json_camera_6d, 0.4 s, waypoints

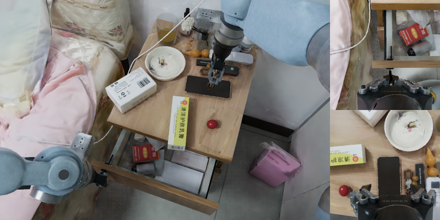R 138 -102 869, -9 44 90, 19 -88 44, 93. L -187 196 839, 7 27 96, 94 30 -16, 7. Camera 791, 2 -46 -89
{"right": {"position": [0.138, -0.102, 0.869], "rotation": [-0.979, -0.205, 0.004, 0.186, -0.876, 0.445], "gripper": 0.093}, "left": {"position": [-0.187, 0.196, 0.839], "rotation": [0.330, -0.915, 0.233, 0.941, 0.300, -0.156], "gripper": 0.007}}

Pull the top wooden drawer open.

{"right": {"position": [0.138, -0.102, 0.869], "rotation": [-0.979, -0.203, 0.005, 0.184, -0.876, 0.446], "gripper": 0.092}, "left": {"position": [-0.208, 0.242, 0.816], "rotation": [0.330, -0.913, 0.239, 0.942, 0.303, -0.141], "gripper": 0.000}}
